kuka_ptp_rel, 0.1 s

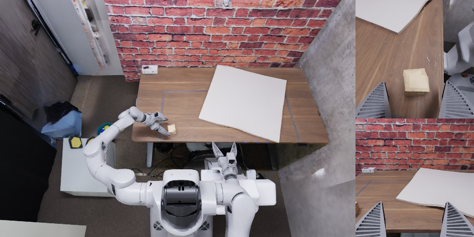R joints -126 10 7 -163 1 -17 12, 346 -260 239, 94 0 -34, -1 -100 -1, 119. L joints -5 56 72 -90 -33 22 -51, 541 96 79, 11 -62 -77, -99 -17 0, 118. Camera -131 -1 1399, 49 2 -87, 0 -100 -2

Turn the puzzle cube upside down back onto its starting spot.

L: PTP_REL {A1 0.76, A2 0.24, A3 -0.36, A4 1.22, A5 -0.62, A6 -2.37, A7 -0.40}
L: GRIP(120.0)
